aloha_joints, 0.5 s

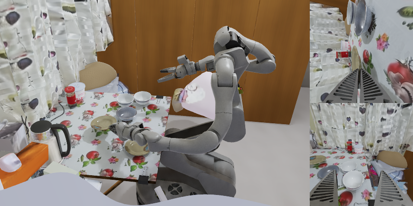R joints -144 4 8 -167 4 -25 6, 357 -262 208, 93 -1 -35, -1 -100 0, 119. L joints 74 44 11 -96 51 -28 -14, 595 144 75, 70 -60 -38, -28 25 -93, 3. Camera 147 1563 1251, 11 -82 -56, -99 -13 0
[1.290, 0.775, 0.183, -1.672, 0.896, -0.496, -0.245, 0.02, -2.506, 0.071, 0.137, -2.920, 0.075, -0.428, 0.097, 0.99]

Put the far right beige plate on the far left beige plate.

[1.291, 0.781, 0.181, -1.673, 0.886, -0.502, -0.243, 0.00, -2.506, 0.071, 0.137, -2.920, 0.075, -0.428, 0.097, 0.99]
